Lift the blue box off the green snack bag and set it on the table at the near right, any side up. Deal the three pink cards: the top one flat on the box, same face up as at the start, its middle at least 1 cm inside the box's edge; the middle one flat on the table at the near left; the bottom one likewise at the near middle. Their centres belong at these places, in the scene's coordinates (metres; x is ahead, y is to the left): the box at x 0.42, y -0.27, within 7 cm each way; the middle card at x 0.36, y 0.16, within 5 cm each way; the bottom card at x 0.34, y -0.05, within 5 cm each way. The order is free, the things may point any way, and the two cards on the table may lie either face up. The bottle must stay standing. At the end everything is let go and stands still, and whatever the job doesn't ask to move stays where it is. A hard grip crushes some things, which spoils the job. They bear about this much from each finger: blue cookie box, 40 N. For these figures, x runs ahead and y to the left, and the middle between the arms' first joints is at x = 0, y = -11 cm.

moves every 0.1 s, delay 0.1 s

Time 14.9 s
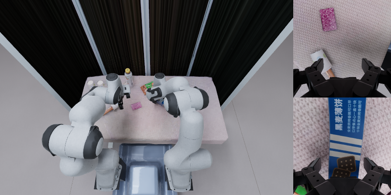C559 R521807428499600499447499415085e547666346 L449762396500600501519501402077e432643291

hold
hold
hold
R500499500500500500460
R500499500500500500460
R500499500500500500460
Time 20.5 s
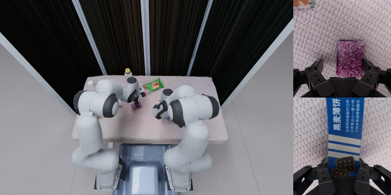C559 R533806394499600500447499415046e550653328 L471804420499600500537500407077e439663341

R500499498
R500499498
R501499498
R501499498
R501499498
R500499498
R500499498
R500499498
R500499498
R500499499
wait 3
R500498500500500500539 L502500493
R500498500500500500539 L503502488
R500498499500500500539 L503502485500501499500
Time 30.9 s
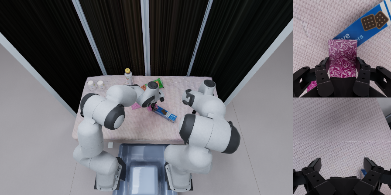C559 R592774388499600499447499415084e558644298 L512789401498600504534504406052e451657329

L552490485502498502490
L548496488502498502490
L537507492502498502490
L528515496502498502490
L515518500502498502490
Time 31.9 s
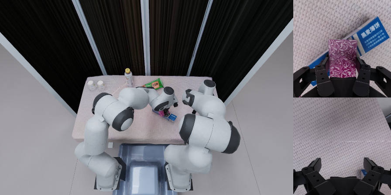C559 R592774388499600499447499415084e558644298 L531795393496600501535502407052e460662331

L502498508505499500490
L502497507505499499490
L502497507505499499490
L502497506505499499490
L501498504504500500490
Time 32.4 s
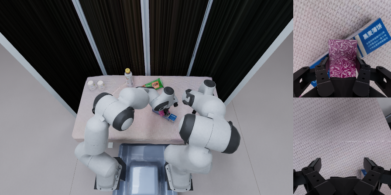C559 R592774388499600499447499415084e558644298 L532795394497600503536504407052e461663332

L501498501
hold
hold
L498499500
L497499500
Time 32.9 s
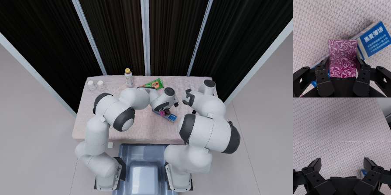C559 R592774388499600499447499415084e558644298 L532795395497600506536506407052e461663331

L497499499
L498499499
L499499498
L499498498
L499498499
L499498499
hold
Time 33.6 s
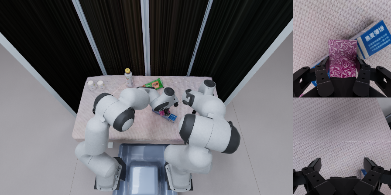C559 R592774388499600499447499415084e558644298 L532794395497600506536507407052e461663331

hold
hold
hold
hold
L500500500500500500525
L500500500500500500525
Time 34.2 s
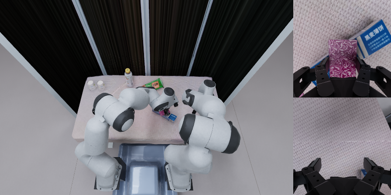C559 R592774388499600499447499415084e558644298 L532794395497600506536507407052e461662331

L500493500500500500525
L500485500500500500517
L484479505500500500509
L467476509
L442485516498500500500
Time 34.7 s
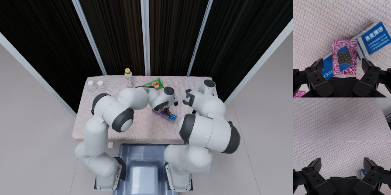C559 R592774388499600499447499415084e558644298 L530790397497600508536508407077e458660330

L424495520496500500500
L414506522496500500500
L412513523496501499500
L418516522497501498500
L424516521498501498500
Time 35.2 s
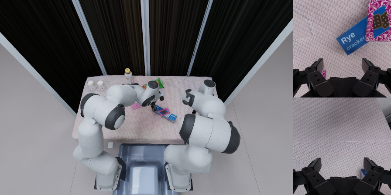C559 R592774388499600499447499415084e558644298 L499791407496600505537506407077e448657330

L434516519498501498500
L442517517498502498500
L454520515498502498500
L463525514499502498500
L477530510
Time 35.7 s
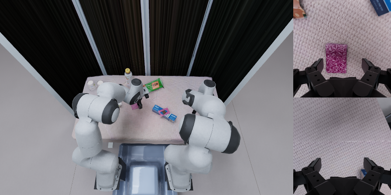C559 R592774388499600499447499415084e558644298 L475797414496600504537505407077e442657333

L487533508
L496530505
L501526505
L502517506
L502511507
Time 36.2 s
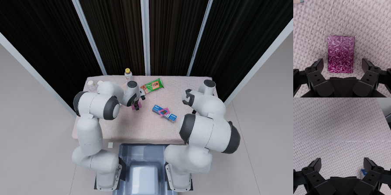C559 R592774388499600499447499415084e558644298 L471805414497600503537504407077e441660338

L501507508
L501505508
L501505508
L501505507
L502505505
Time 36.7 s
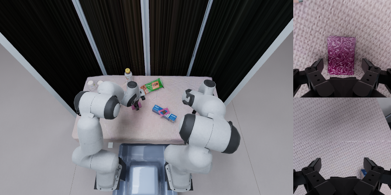C559 R592774388499600499447499415084e558644298 L471806416498600503536504407077e441661339

L502504503
L502502501
hold
hold
L500498499
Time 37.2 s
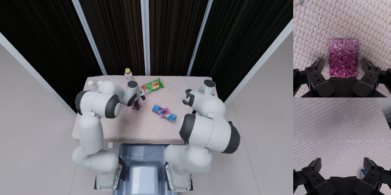C559 R592774388499600499447499415084e558644298 L472807417498600503535503407077e442663341

L499498499
L499498499
L499498499
L500498499
L500498499
L500498499
L500498499
L500498499
L500498498
L499499498
L499499498
L499500498
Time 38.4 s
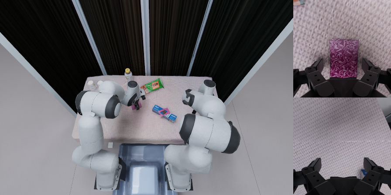C559 R592774388499600499447499415084e558644298 L472807417498600503536504407077e442662341

L499500498
L499501498499499500500
L499502499499498500500
hold
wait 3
L499501500500499500470
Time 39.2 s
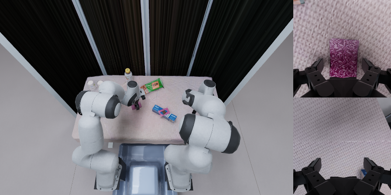C559 R592774388499600499447499415084e558644298 L472807417498600503536503407077e442662341

L500501500500499500470
L500501500500499500473
L500501500500499500482
L500501500500499500490
L500501500499499500495
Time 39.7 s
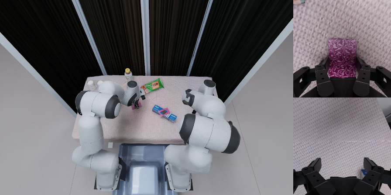C559 R592774388499600499447499415084e558644298 L472807417498600503537503407052e442662340

L500501500500499500495
L500501500500499500495
hold
hold
hold
hold
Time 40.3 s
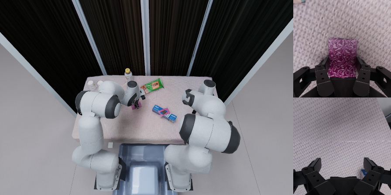C559 R592774388499600499447499415084e558644298 L472807417498600503538503407052e442662340

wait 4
L500493500500501500483
L499485499
L486476489
L473467478
L453468461
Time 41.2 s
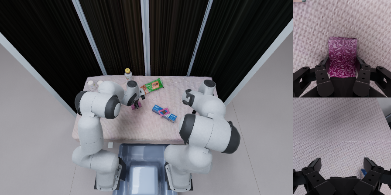C559 R592774388499600499447499415084e558644298 L469805416498600503538503408052e440660337

L437472447
L429479437
L427484435
L433487439503502499490
L438489444503503499490
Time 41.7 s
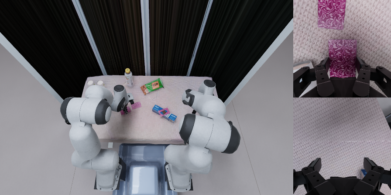C559 R592774388499600499447499415084e558644298 L444801397497600499540500408052e432652325

L448492452504503499490
L454495459504503499490
L464502469504503499490
L472507477504503499490
L483511487504503499490
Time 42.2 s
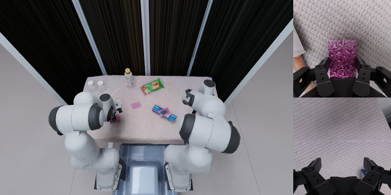C559 R592774388499600499447499415084e558644298 L426802381498600499540500408052e428648317

L491513495504503499490
L497512501503503500490
L499512504503503500490
L499508505503503500490
L499504506503504500490
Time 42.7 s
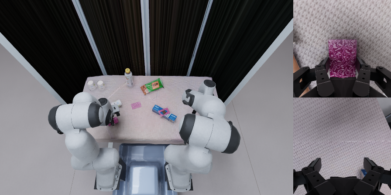C559 R592774388499600499447499415084e558644298 L424806379498600500540501408052e427649319

L499502507503504500490
L499500507503504500490
L499500507503504500490
L499500507503503500490
L499500505502503500490
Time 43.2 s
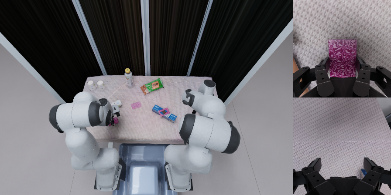C559 R592774388499600499447499415084e558644298 L424806379498600502539502408052e426649321

L499500503
L499500502
hold
hold
hold
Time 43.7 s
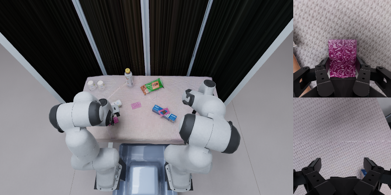C559 R592774388499600499447499415084e558644298 L424806380498600503537503407052e426649321

hold
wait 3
L500500500500499500525
L500500500500499500525
L500493500500499500525
L501486500500500500517
